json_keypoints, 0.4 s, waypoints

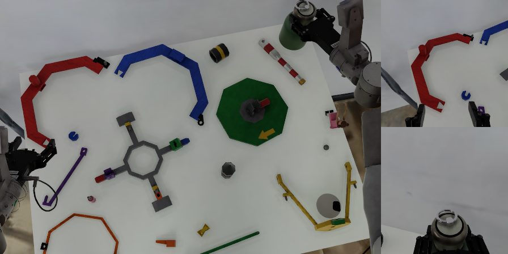R 647 -355 136, 93 26 -27, 27 -96 0, 50. L 467 330 105, 77 -23 -59, -28 -96 -1, 70. Camera 156 33 960, 31 -6 -95, -21 -98 0
{"right": {"points": [536.0, -386.3, 168.5, 637.6, -321.0, 136.4, 656.8, -388.5, 136.4]}, "left": {"points": [373.5, 356.9, 176.2, 453.7, 286.6, 105.1, 479.3, 373.1, 105.7]}}

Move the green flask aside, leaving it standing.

{"right": {"points": [541.7, -395.8, 156.9, 649.6, -351.2, 125.7, 657.4, -379.6, 125.8]}}
